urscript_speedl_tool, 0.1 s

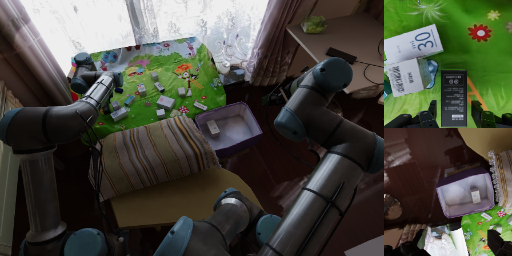R 296 622 527, -2 88 48, -100 1 -6, 88. L -508 1007 870, 0 100 0, -94 0 -33, 52. Camera 1179, -1 82 57, 100 1 0

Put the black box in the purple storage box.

speedl(in_tool([0.000, 0.000, 0.000, 0.00, 0.00, 0.00]), a=5) # right
rq_move(0) # right
speedl(in_tool([0.002, 0.000, 0.017, 0.00, 0.00, 0.00]), a=5) # left
rq_move(103) # left
